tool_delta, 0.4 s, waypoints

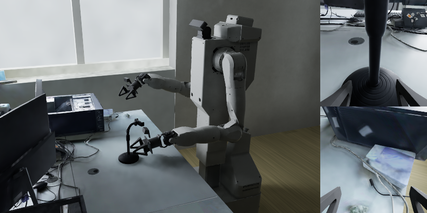R -266 722 2196, -67 49 -55, -63 0 77, 89. L -145 814 1546, -93 17 -32, -33 -1 94, 56. Base. Head 0 50. Camera 869, 0 34 94, 100 0 0

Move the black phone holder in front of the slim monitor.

R500500500500500500499 L503501525500500500497 B500500500
